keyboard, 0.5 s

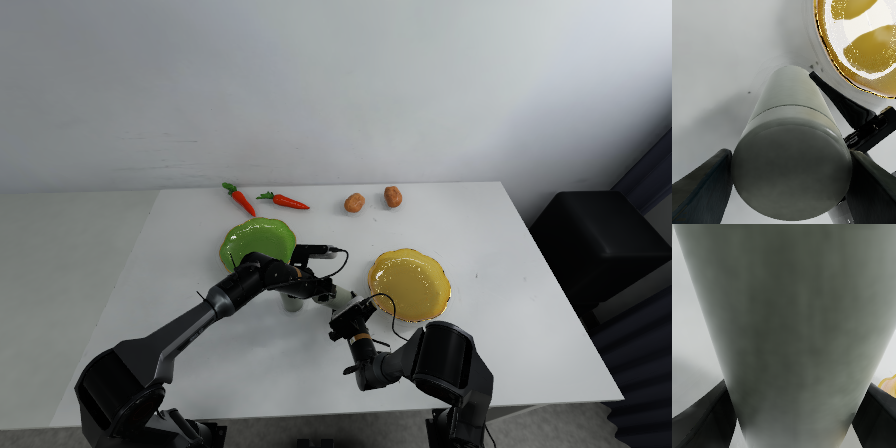R 29 788 368, -23 35 91, 76 -52 39, 61. L -33 676 343, 45 86 23, 88 -38 -29, 60. Camera 854, 0 77 64, 100 0 0

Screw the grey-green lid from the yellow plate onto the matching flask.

R> d1 w1 x40 L> d2 r4 w2 i2 e4 l1 x41
